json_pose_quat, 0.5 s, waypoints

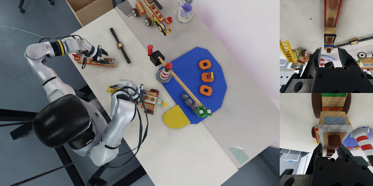R 271 -49 106, 29 -41 -86, 82 58 0, 31. L 246 254 76, 36 -35 -87, 68 73 -1, 43. Camera 177 -135 900, 11 15 -98, 78 -63 0
{"right": {"position": [0.271, -0.049, 0.106], "rotation": [0.233, 0.445, 0.857, -0.119], "gripper": 0.031}, "left": {"position": [0.246, 0.254, 0.076], "rotation": [0.239, 0.353, 0.899, -0.100], "gripper": 0.043}}

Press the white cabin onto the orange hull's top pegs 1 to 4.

{"right": {"position": [0.272, -0.049, 0.101], "rotation": [0.235, 0.444, 0.857, -0.117], "gripper": 0.000}, "left": {"rotation": [0.238, 0.353, 0.899, -0.100], "gripper": 0.044}}
